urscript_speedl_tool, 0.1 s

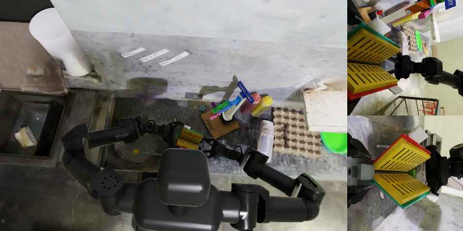R 166 1140 239, -83 43 36, 34 -13 93, 48. L 74 1076 269, 92 37 -13, -20 15 -97, 107. Camera 1284, 1 94 34, 100 -1 0

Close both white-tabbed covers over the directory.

speedl(in_tool([0.000, 0.000, 0.000, 0.00, 0.00, 0.00]), a=5) # right
rq_move(247) # right
speedl(in_tool([0.010, 0.006, 0.021, -0.34, 0.02, 0.14]), a=5) # left
rq_move(0) # left
